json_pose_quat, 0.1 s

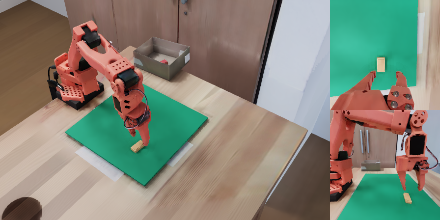R 245 -56 56, 5 -1 -100, 99 -10 5, 32. Camera 620 -437 671, -44 56 -71, 79 61 -1
{"arm": {"position": [0.245, -0.056, 0.056], "rotation": [0.021, 0.743, 0.669, 0.013], "gripper": 0.032}}

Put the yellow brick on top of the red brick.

{"arm": {"position": [0.243, -0.056, 0.048]}}
